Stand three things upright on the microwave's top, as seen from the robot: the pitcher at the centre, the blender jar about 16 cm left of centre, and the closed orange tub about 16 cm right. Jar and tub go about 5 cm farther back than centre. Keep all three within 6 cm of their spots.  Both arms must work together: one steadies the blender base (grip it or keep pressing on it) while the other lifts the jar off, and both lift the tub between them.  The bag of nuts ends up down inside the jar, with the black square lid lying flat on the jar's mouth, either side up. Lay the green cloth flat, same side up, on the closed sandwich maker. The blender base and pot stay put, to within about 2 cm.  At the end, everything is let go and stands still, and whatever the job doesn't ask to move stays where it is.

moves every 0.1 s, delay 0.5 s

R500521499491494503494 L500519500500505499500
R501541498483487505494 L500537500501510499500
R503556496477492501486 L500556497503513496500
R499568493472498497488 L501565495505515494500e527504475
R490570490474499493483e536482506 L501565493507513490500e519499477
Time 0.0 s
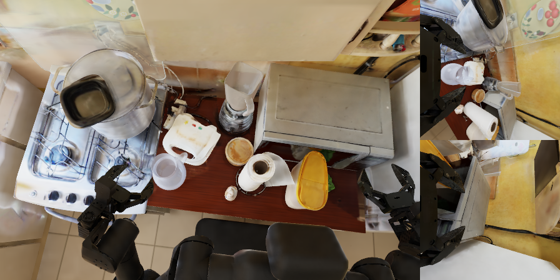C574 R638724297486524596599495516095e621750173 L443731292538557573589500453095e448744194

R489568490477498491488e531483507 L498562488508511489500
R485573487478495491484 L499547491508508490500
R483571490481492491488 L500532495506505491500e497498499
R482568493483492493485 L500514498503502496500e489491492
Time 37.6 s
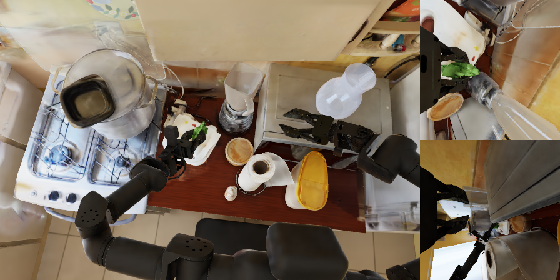C574 R561723333422546543452501412038e666673241 L488786345542555572589459479035e419703238

hold
hold
hold
hold
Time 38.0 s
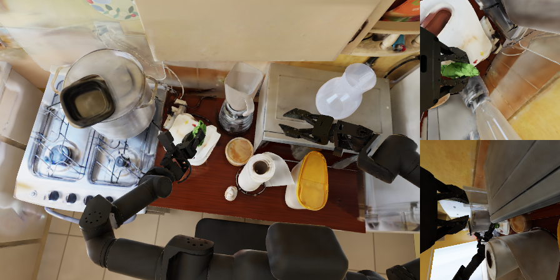C574 R561723333422546543452501412038e666673241 L487787346535551579580440504035e420708236

L497499500499500509514
L493499500499500517513
L490498502499500518525
L489499503499500516519
L488499505499500515529
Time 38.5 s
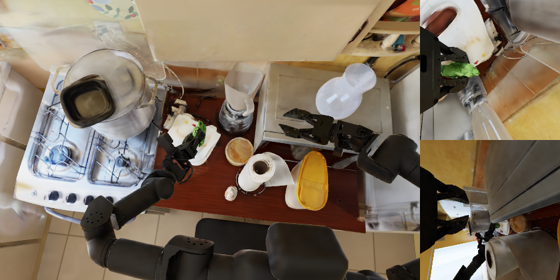C574 R561723333422546543452501412038e666673241 L487787345534550580577437507035e420709236

L488500505499501514521
L487501505500501511530
L485503506500500509522
L491502504500499505514
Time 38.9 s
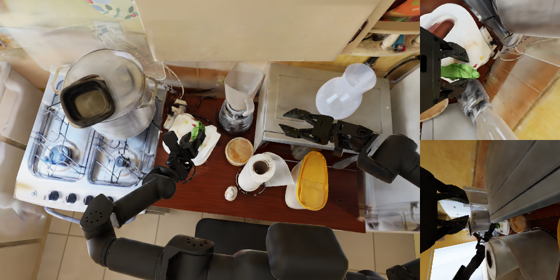C574 R561723333422546543452501412038e666673241 L483788345521558578589455509054e420708237

L498499503501500501506
L501498502
L500498501
L499498501
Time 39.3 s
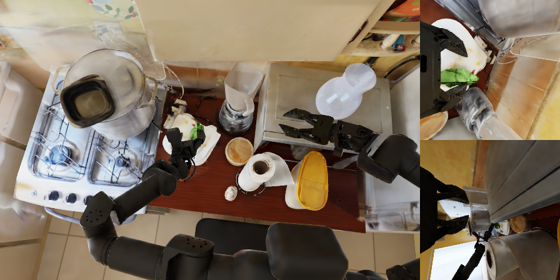C574 R561723333422546543452501412038e666673241 L479789346512562577595471508080e421708239

hold
hold
hold
hold
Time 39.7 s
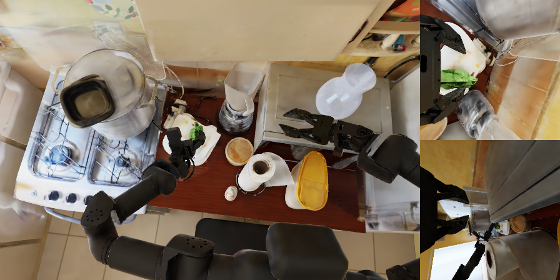C574 R561723333422546543452501412038e666673241 L477790347509563577597475509095e421708239

hold
hold
hold
hold
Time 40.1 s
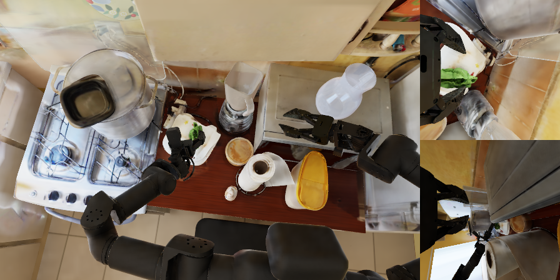C574 R561723333422546543452501412038e666673241 L476790347509563577597475509095e421708239

hold
hold
hold
hold
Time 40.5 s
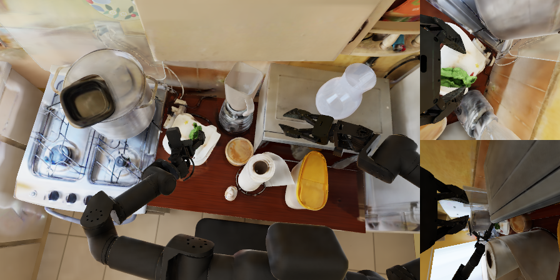C574 R561723333422546543452501412038e666673241 L476790347509563577597475509095e421708239

hold
L505490497493508510487
L509480493487515520487
L510466498488510524470
L511467497489503525475
L519474496490501521465
L518478499491500518476
L515488500492499514467
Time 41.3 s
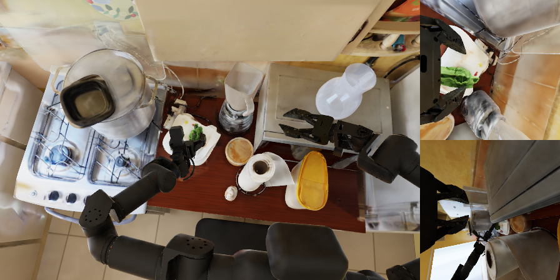C574 R561723333422546543452501412038e666673241 L477791344509568573598482505094e421707240

L516494500494499510476
L513502500495498506467
L513506500495499503477
L507510500497499502482
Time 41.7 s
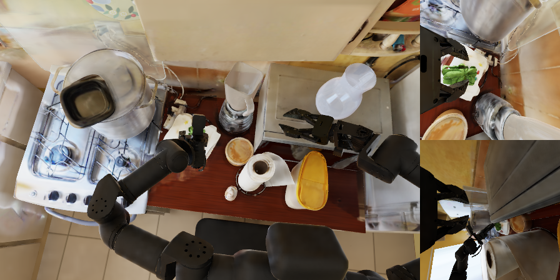C574 R561723333422546543452501412038e666673241 L480780340484581557598521498056e428710252

L505512500499500501492
L501515499e500495503
L501516498e499493503
L497510500
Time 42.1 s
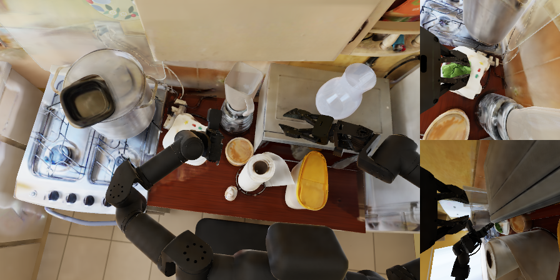C574 R561723333422546543452501412038e666673241 L485778340473582550594533497025e437715262

L499509500500500502500
L499508500500500503512
L500508499499500503512
L499505499499500502509e502496504
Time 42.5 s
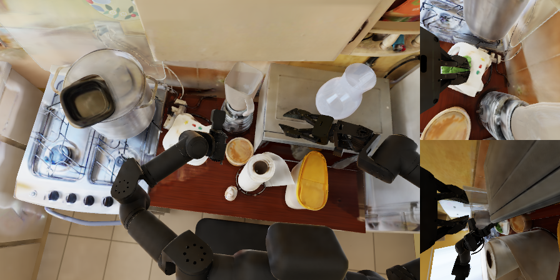C574 R561723333422546543452501412038e666673241 L488783340472584547594533497005e440716265

L499503499e500495503
L499500501
hold
hold
